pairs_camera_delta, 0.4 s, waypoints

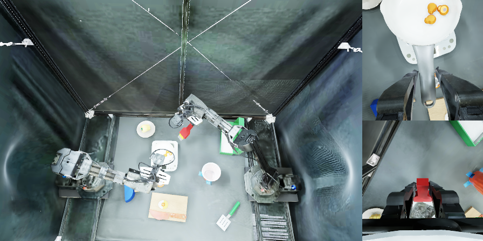R 67 16 1214, 9 54 84, 55 67 -49, 22. L -121 253 1095, 7 -11 99, 96 29 -4, 23. Camera 1263, 3 -43 -90

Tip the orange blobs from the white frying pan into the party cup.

R: position x=+129 y=-11 z=+33 rotation rx=-13.1 ry=-8.4 rz=-20.1 grip=-22 | L: position x=+88 y=+38 z=-53 rotation rx=-1.8 ry=+11.0 rz=+17.0 grip=-23
